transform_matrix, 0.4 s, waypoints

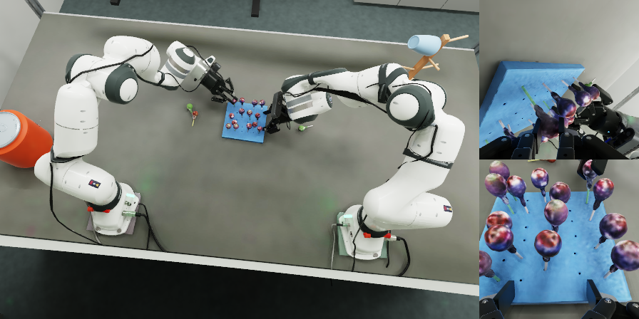R 433 -80 21, 5 67 -74, 100 -7 1, 84. L 499 67 80, -38 -81 -45, 52 -59 62, 23. Camera -200 -5 1206, 34 2 -94, 9 -100 2
right matrix: 0.046 0.997 0.054 0.433 0.737 -0.071 0.672 -0.080 0.675 0.009 -0.738 0.021; gripper: 0.084
left matrix: 0.762 0.523 -0.382 0.499 -0.002 -0.588 -0.809 0.067 -0.647 0.617 -0.447 0.080; gripper: 0.023

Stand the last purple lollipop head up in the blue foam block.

right matrix: 0.052 0.998 0.040 0.428 0.745 -0.065 0.664 -0.085 0.665 -0.005 -0.747 0.002; gripper: 0.085
left matrix: 0.747 0.546 -0.379 0.504 0.017 -0.586 -0.810 0.071 -0.664 0.599 -0.447 0.066; gripper: 0.000
